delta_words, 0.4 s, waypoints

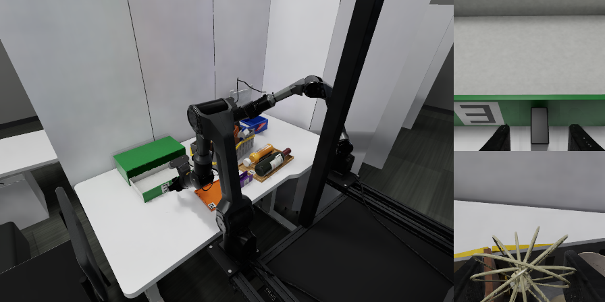R -34 495 1039, -65 51 57, 66 0 75, 45. L -194 605 704, -53 60 60, 75 0 66, 33. Camera 662, 0 54 84, 100 0 0

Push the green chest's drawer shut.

R right 2 down 5 tipaway 0 open 23 L left 14 down 26 away 17 tipaway 0 open 17
